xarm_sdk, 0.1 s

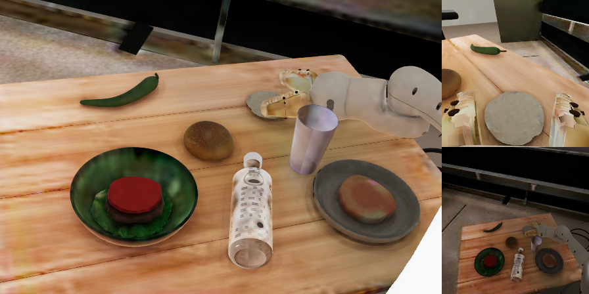R 745 -151 41, 53 80 -29, 83 -55 0, 110. Camera -110 220 704, 71 -24 -67, -20 -97 13
arm.set_servo_cartesian([745.2, -151.4, 41.2, -179.5, -73.3, 56.1])
arm.set_gripper_position(559)

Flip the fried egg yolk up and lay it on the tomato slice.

arm.set_servo_cartesian([745.2, -150.2, 29.1, -179.3, -73.2, 55.8])
arm.set_gripper_position(558)
